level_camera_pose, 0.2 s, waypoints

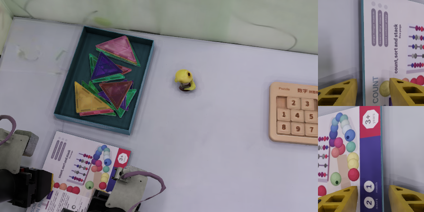R -92 798 107, -14 82 56, 91 32 -24, 33. L -238 794 149, 41 85 32, 91 -35 -24, 34. Camera 817, 0 94 35, 100 0 0
R477699277486582556591532476033 L440698287541585532591465476034

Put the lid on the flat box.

R476700277486582556591532476034 L442699287541585532591465476034
